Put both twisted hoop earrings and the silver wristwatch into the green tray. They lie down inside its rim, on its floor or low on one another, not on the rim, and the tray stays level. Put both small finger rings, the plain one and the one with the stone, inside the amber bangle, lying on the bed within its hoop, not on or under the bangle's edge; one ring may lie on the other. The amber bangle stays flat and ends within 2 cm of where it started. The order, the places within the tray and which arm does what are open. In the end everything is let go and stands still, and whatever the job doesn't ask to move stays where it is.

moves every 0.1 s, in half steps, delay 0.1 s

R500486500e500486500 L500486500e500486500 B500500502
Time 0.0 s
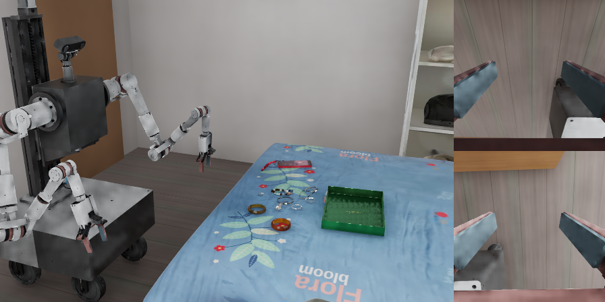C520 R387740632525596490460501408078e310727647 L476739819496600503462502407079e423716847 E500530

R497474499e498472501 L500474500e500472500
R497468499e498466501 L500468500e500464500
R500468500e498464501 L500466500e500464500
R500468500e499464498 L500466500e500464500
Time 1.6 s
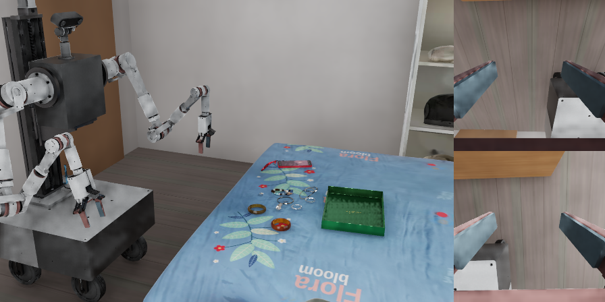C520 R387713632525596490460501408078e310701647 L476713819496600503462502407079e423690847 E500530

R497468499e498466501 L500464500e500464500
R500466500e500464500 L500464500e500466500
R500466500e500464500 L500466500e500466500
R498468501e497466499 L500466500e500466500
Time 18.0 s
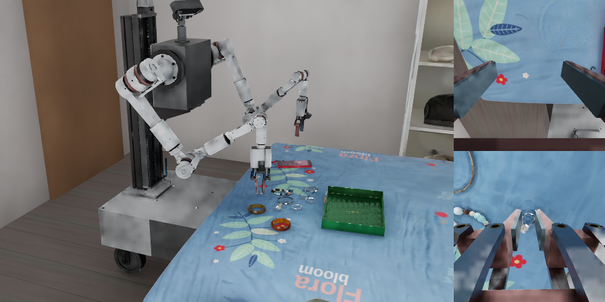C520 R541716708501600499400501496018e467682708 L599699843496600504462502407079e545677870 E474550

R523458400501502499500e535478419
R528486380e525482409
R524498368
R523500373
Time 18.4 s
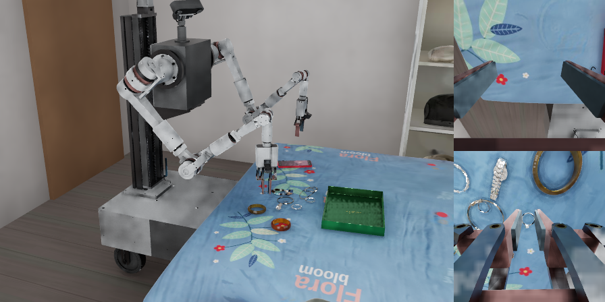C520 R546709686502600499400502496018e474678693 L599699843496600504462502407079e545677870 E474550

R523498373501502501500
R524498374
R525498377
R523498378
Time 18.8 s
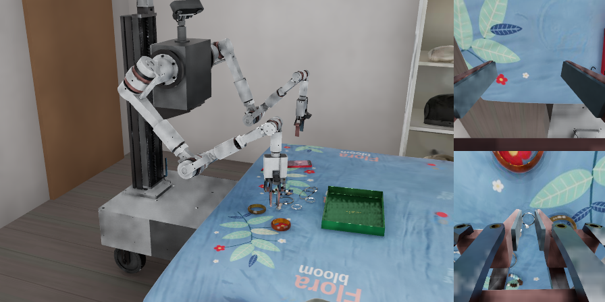C520 R551709659501600500400501496018e477672678 L599699843496600504462502407079e545677870 E474550

R516502404
R512506430
R505506464
R501504490
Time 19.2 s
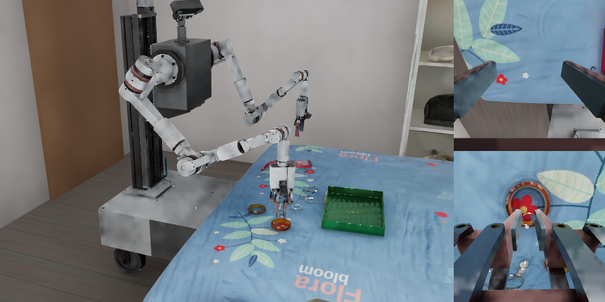C520 R555710641501600500400501497018e480666668 L599699843496600504462502407079e545677870 E474550

hold
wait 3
R497510503501498501500
R496522504
R496532502
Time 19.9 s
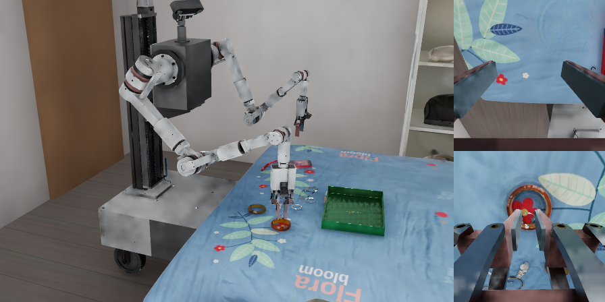C520 R555712640501600500400501496018e479666667 L599699843496600504462502407079e545677870 E474550

R497538500
R499528501
R499516501
R500508500499498501514
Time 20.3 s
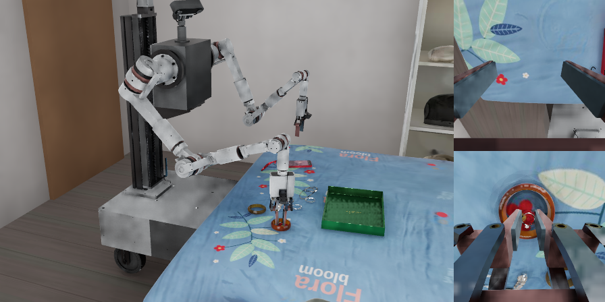C520 R554718640501600500400501496018e478668668 L599699843496600504462502407079e545677870 E474550

R500504500499498501508
hold
hold
hold
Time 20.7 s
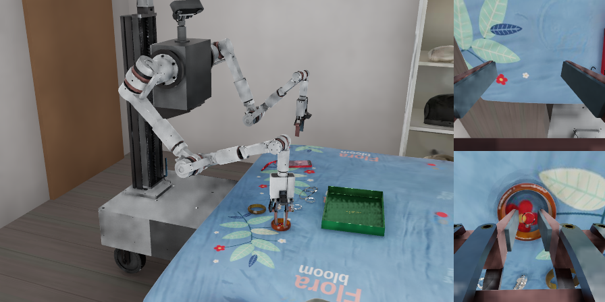C520 R554719640500600500400500495026e478668668 L599699843496600504462502407079e545677870 E474550

hold
R500482503
R499466504
R503448532500510497500
R507434561500518497500
R510460590499520499507
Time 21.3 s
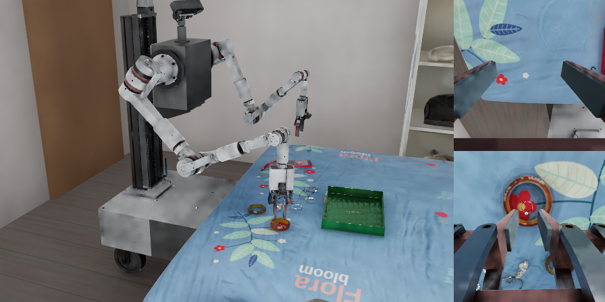C520 R554711645500600500400500500026e479668671 L599699843496600504462502407079e545677870 E474550

R513486608498526496507
R510498617498526496505
R510504614500524497500
R507514587500518497500
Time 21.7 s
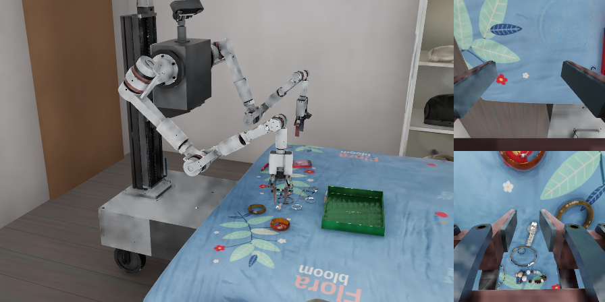C520 R557707667503600498402503521031e482671685 L599699843496600504462502407079e545677870 E474550

R505522561499512499500
R500518530500506500500
R501510511
hold
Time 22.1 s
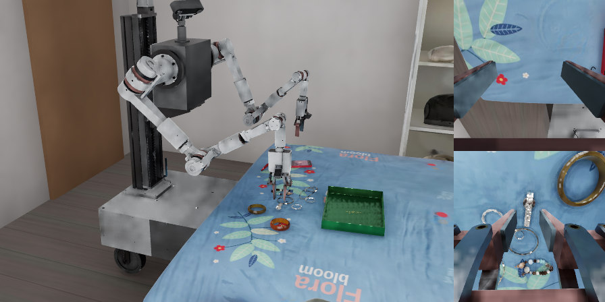C520 R557711678503600498404504528031e481673694 L599699843496600504462502407079e545677870 E474550

hold
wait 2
R500512497499508499500
R498526496499516499500
R496532499500514500500
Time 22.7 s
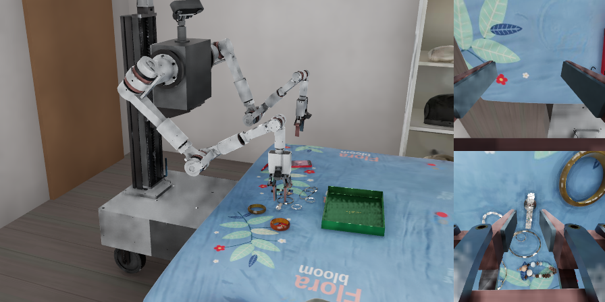C520 R558713677504600497406505533031e480674695 L599699843496600504462502407079e545677870 E474550

R497532500501510499500
R499524499
R497516500
R499508501500500500477
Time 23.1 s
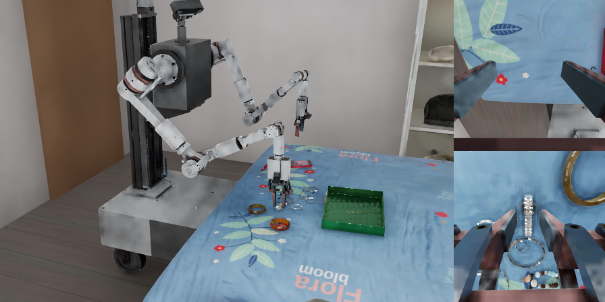C520 R557718677505600497408506538031e477676696 L599699843496600504462502407079e545677870 E474550

R500504500500500500477
R500502500500500500486
hold
hold
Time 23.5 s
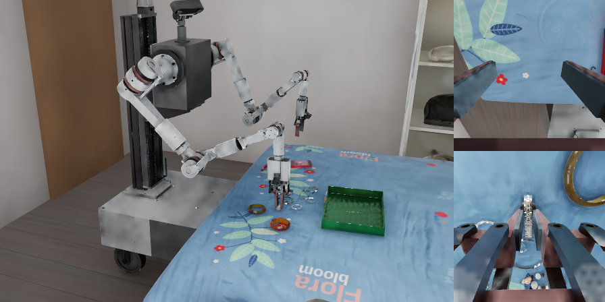C520 R557719677505600497408506538013e477676696 L599699843496600504462502407079e545677870 E474550

hold
R500480500
R501458499
R521430492496486499490
R536410487494472497490
R568436472493450496490
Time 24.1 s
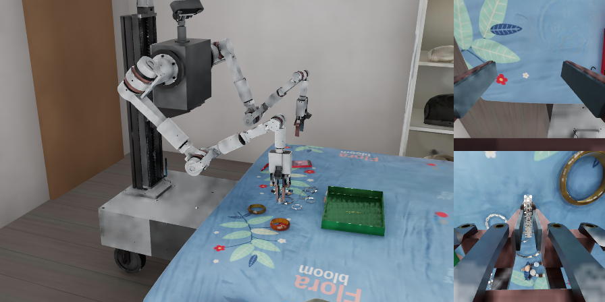C520 R559709677505600496405506531013e482672694 L599699843496600504462502407079e545677870 E474550

R593470460490432493504
R598488457488426495500
R601494454487426496490
R600496455487426496490
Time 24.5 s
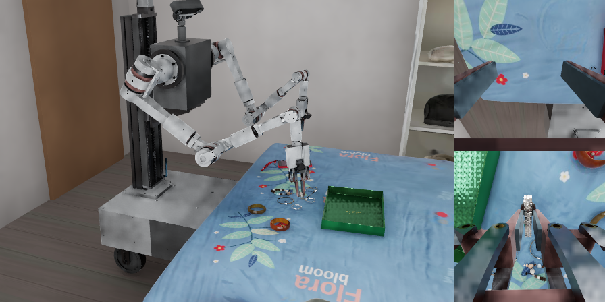C520 R579703669512599493403510478013e492661684 L599699843496600504462502407079e545677870 E474550

R600496458488424495504
R597496458488426495500
R595498457488428495490
R573508466491446498490
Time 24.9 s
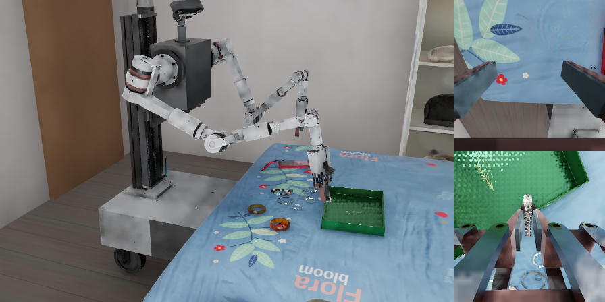C520 R602703661520598493434509426013e501647676 L599699843496600504462502407079e545677870 E474550

R550516478496464499504
R525514490497480500500
R505508497
R503504500500500500490
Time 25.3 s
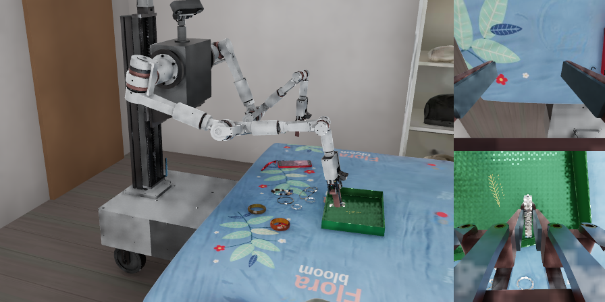C520 R610706656522597494453506412013e506637674 L599699843496600504462502407079e545677870 E474550

Re499504510
R501498501500498500504e499506510
R502498507
hold
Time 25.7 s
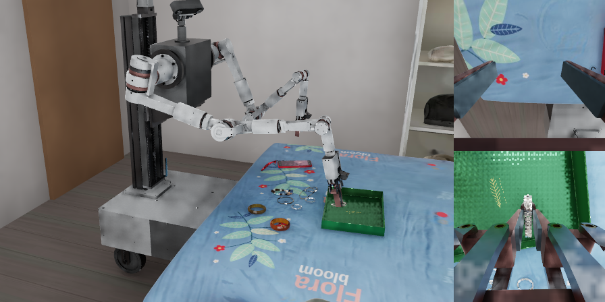C520 R611706655523597494453506412013e507637675 L599699843496600504462502407079e545677870 E474550

R500500500500500500490
hold
R500498500500500500504
hold
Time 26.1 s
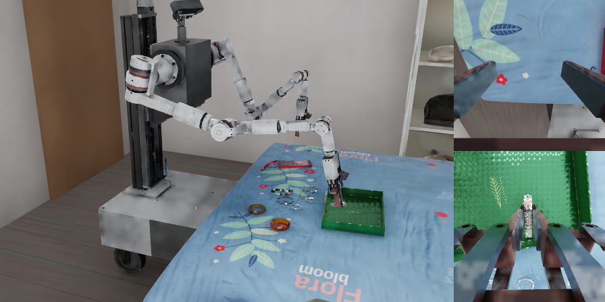C520 R611706656523597494453506412013e507637675 L599699843496600504462502407079e545677870 E474550

hold
R500514500500500497490
R500526500
R499532501500500500504
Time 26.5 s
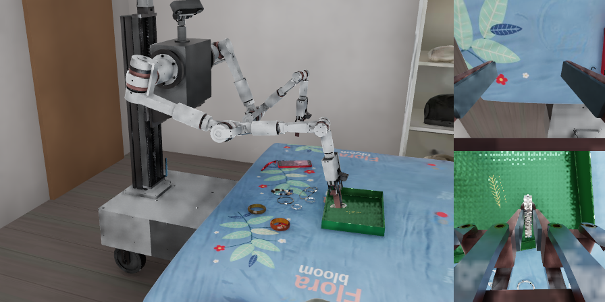C520 R611708656523597494453506412013e506638676 L599699843496600504462502407079e545677870 E474550

R499532501
R499526501
R499516501500500500490
R499508499500500500514
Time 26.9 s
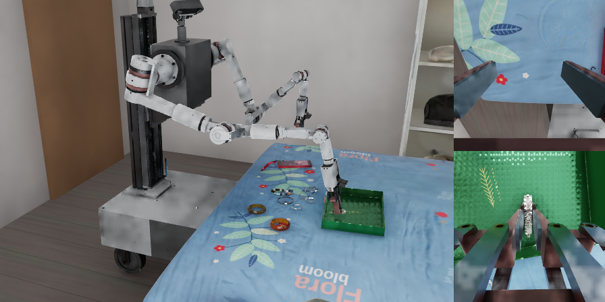C520 R611714656524597494453506412013e505640676 L599699843496600504462502407079e545677870 E474550

R500502500500500500515
R500500500500500500512
hold
hold
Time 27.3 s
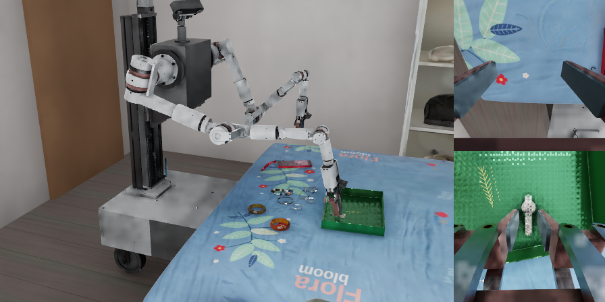C520 R611714656524597494453506412025e505640676 L599699843496600504462502407079e545677870 E474550

hold
R500484500
R500466500
R499456501500500500527
R495450503500500500527
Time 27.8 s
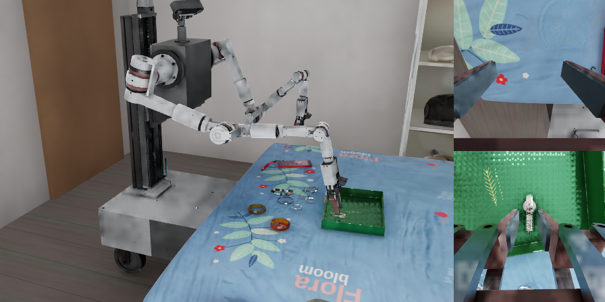C520 R610710657523597495454506412030e505640676 L599699843496600504462502407079e545677870 E474550

R467470519500502506518
R440492537501504511500
R416502551504504514500
R403502560504504517500
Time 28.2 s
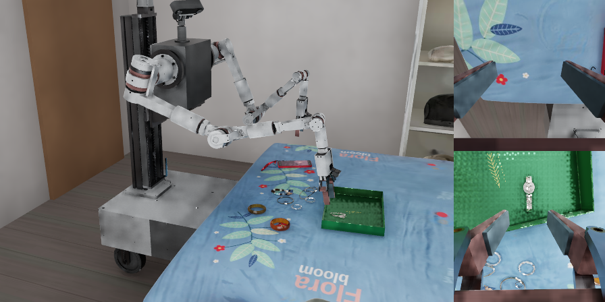C520 R600705662517598495451504413051e502646678 L599699843496600504462502407079e545677870 E474550

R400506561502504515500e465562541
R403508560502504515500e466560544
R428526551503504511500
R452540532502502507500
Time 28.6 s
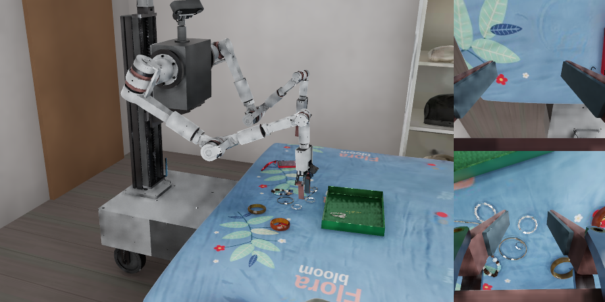C520 R580706675505600497448500414051e495658684 L599699843496600504462502407079e545677870 E474550

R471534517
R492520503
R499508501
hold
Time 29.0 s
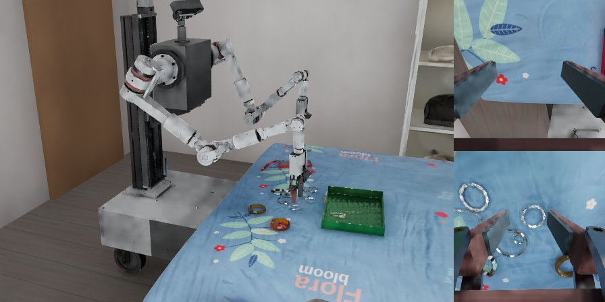C520 R575712678502600498448499415051e492662686 L599699843496600504462502407079e545677870 E474550

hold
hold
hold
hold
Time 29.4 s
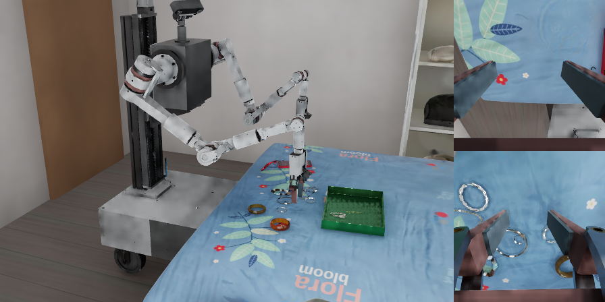C520 R575712678502600498448499415051e491663686 L599699843496600504462502407079e545677870 E474550

hold
R490494496
R481488494
R457486485499496499500
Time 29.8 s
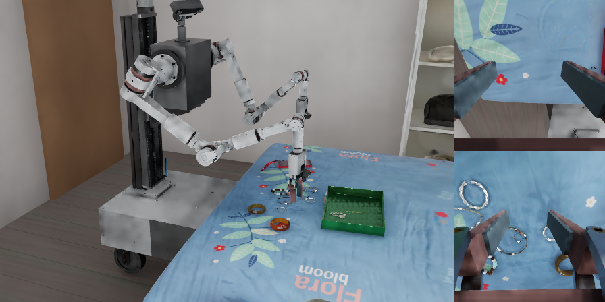C520 R573711678502600498448499415051e490664686 L599699843496600504462502407079e545677870 E474550

R431486475500494497500
R438506476
R452520481499498499500
R474516490
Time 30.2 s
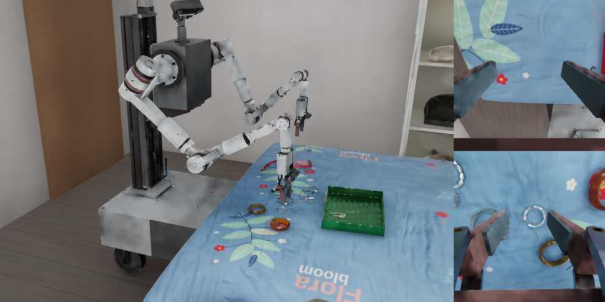C520 R562710674504600497450499413051e483670683 L599699843496600504463502407079e545677870 E474550

R493512496
R499504499
hold
hold
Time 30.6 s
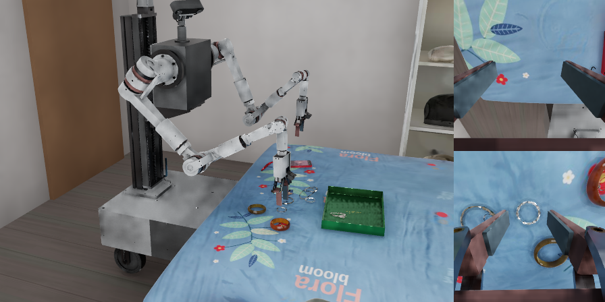C520 R559712673504600497450499413051e479673683 L599699843496600504463502407079e545677870 E474550

hold
R499514501
R499526501
R497532500503500500500
R497534500
R497526500
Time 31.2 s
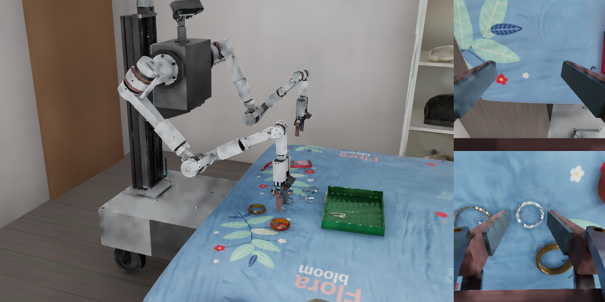C520 R559718673505600498451500413051e477674683 L599699843496600504463502407079e545677870 E474550

R497516500
R500508500500500500481
R500504500500500500481
R500502500500500500487
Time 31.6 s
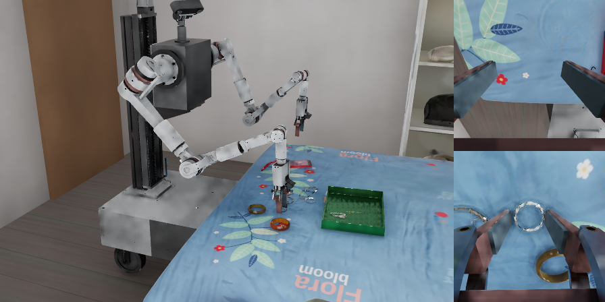C520 R559720673505600498450501413044e476675684 L599699843496600504463502407079e545677870 E474550

R497502497500500500492
R499496499500500500492
R500500500500500500492
hold
R500480500
R500462500
R520434499499498499490
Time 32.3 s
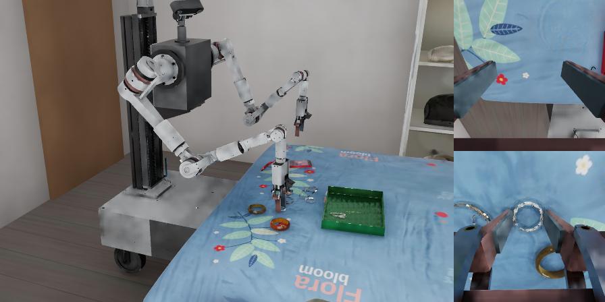C520 R558719674504600498451500413041e478674683 L599699843496600504463502407079e545677870 E474550

R537412498500498497490
R575436497500496492490
R606468499498494490490
R615486501498492490490
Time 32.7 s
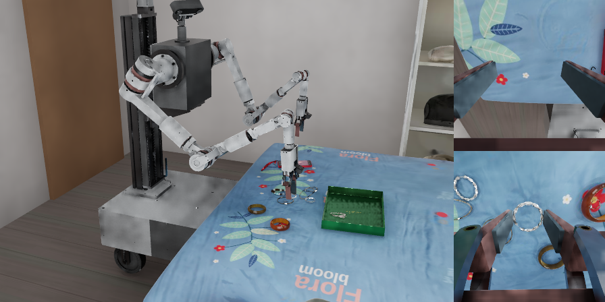C520 R571705672508600498452502412041e487665682 L599699843496600504463502407079e545677870 E474550

R619492499499492489490
R615496501499494489490
R616494502498494490490
R602498500498494493490
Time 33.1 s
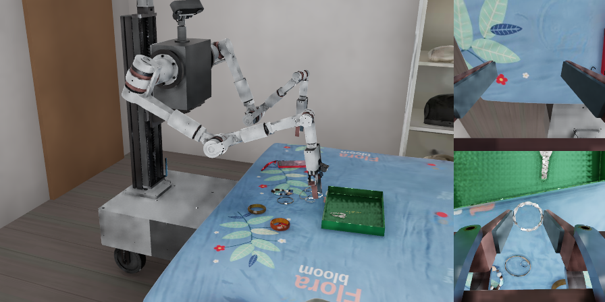C520 R597704672517599497457505410041e500652683 L599699843496600504463502407079e545677870 E474550

R588496501500494492490
R552508501
R521518500
R507516501
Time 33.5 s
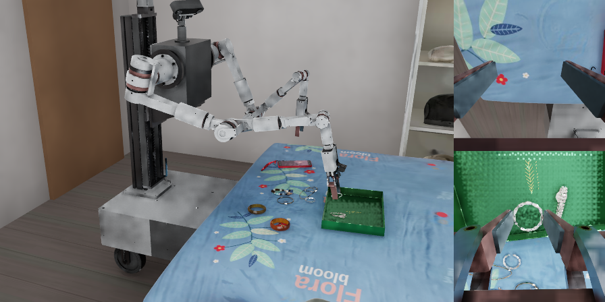C520 R612705672522598497461506408041e508638684 L599699843496600504463502407079e545677870 E474550

R499510501
hold
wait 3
R501512499
R503526500
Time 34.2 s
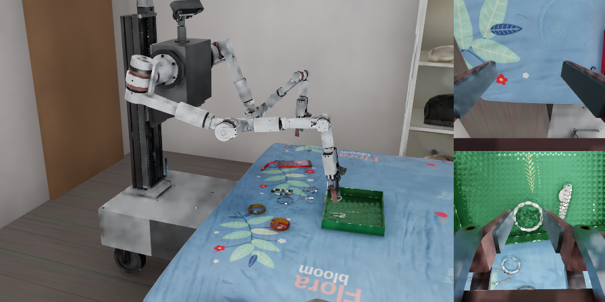C520 R613708672521598497461506408041e508638684 L599699843496600504463502407079e545677870 E474550

R500534500
R499536501
R497526500
R497516500
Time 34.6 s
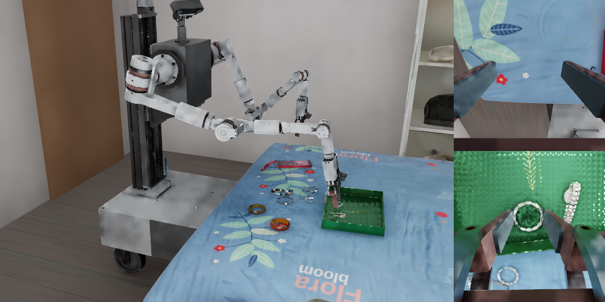C520 R613714672522598497461506408041e508638684 L599699843496600504463502407079e545677870 E474550

R500508500500500500514
R500504500500500500512
R500502500500500500509
hold
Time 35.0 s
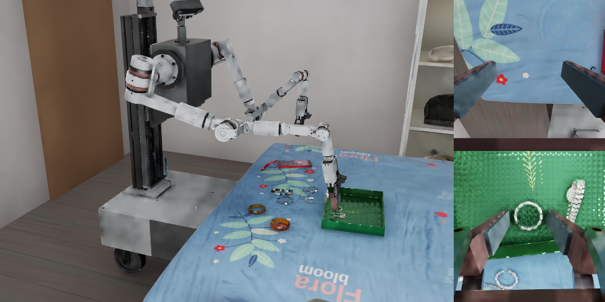C520 R613716672522598497461506408051e508638684 L599699843496600504463502407079e545677870 E474550

hold
hold
R500482500
R500462500
R500450503
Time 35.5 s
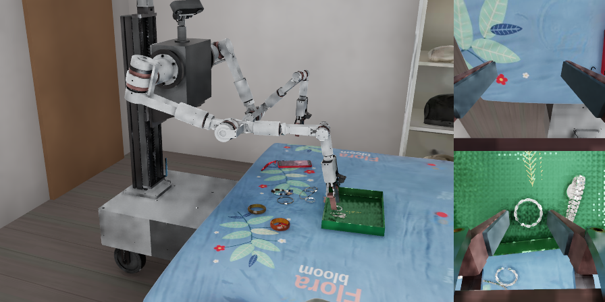C520 R612715672521598497461506408051e508638684 L599699843496600504463502407079e545677870 E474550

R496444504500502500500
R472468528502514507500
R446492551504526514500
R430502572504532517500
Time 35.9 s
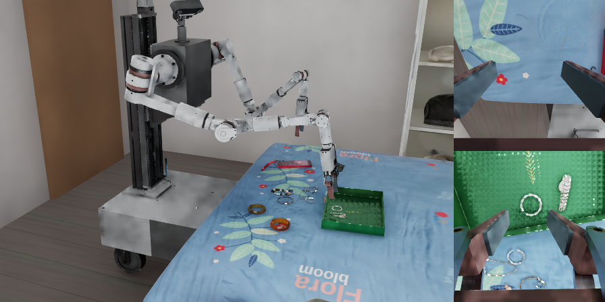C520 R608705676517599497453505412051e508640686 L599699843496600504463502407079e545677870 E474550

R419504581505536518500
R436520566505528515500
R457534545503520511500
R479526524500510506500
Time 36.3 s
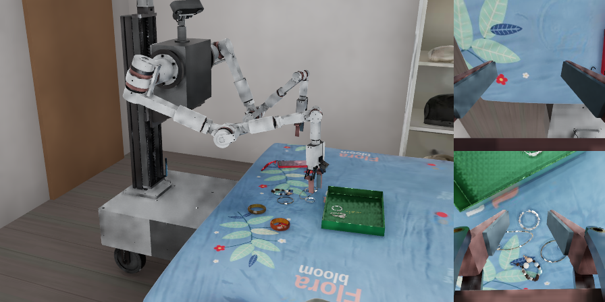C520 R593708691504600498434501425051e505647694 L599699843496600504463502407079e545677870 E474550

R493518507
R499508501
hold
hold
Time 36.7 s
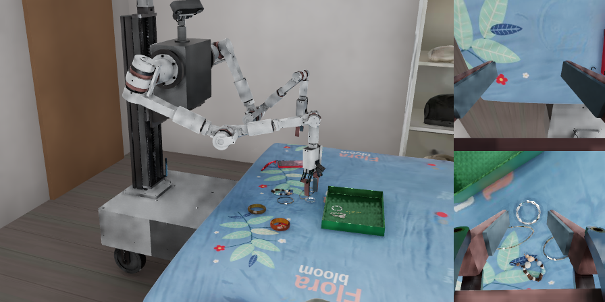C520 R591712693502600498432500427051e504649695 L599699843496600504463502407079e545677870 E474550

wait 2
R499512499503500500500
R497524500504500498500
R497530500
R497534500
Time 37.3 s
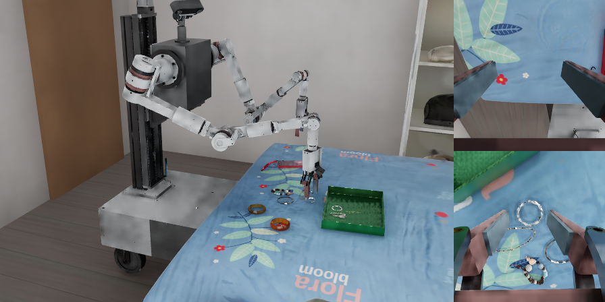C520 R591715693503600499431501427051e503650695 L599699843496600504463502407079e545677870 E474550

R497524500
R497514500
R500508500501500499482
R500504500501500499482
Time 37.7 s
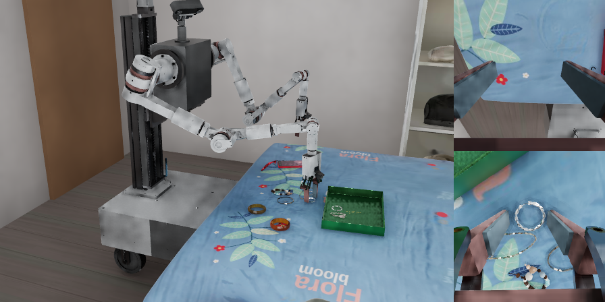C520 R591719693503600499431502427049e502652696 L599699843496600504463502407079e545677870 E474550

R500502500500500500487
R500500500500500500495
R499502499500500500495
R500502500500500500495
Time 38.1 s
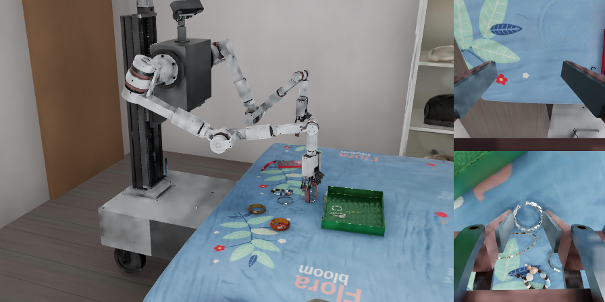C520 R591719693504600500431503427038e502652695 L599699843496600504463502407079e545677870 E474550

R500500500500500500505
hold
R500482500
R500466500
R520440496498492496500
R538416494497484492500
R574438486495468482500
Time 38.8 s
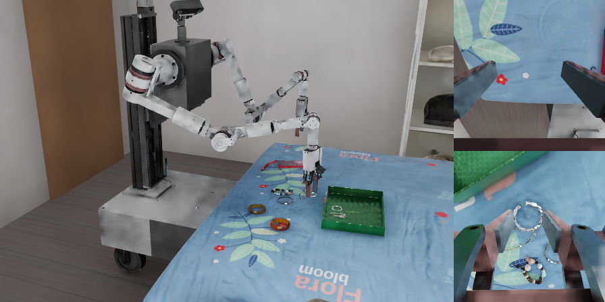C520 R593711692505600499434503425038e504649695 L599699843496600504463502407079e545677870 E474550

R602468482492454476500
R591488482493458481500
R581496484495464482500
R548508489497480489500
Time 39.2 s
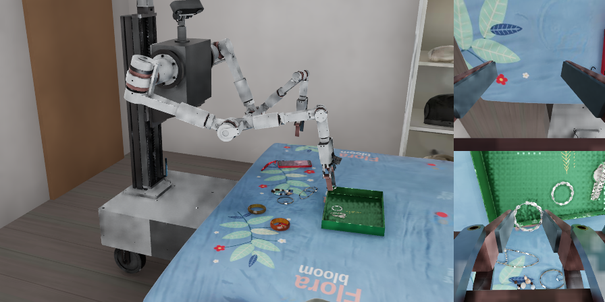C520 R613704689522598499463507408038e509640692 L599699843496600504463502407079e545677870 E474550

R517520496498492496500
R506518500
R500510500
hold
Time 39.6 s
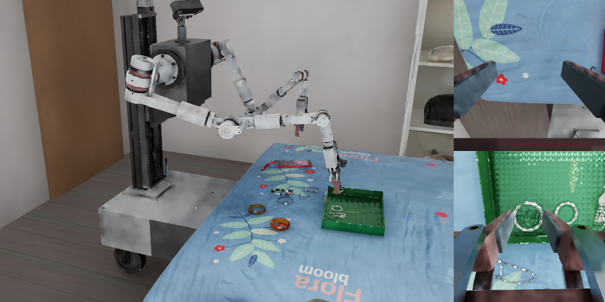C520 R618707688526597499469507405038e510638692 L599699843496600504463502407079e545677870 E474550

hold
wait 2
R500512500
R500524500
R500530500
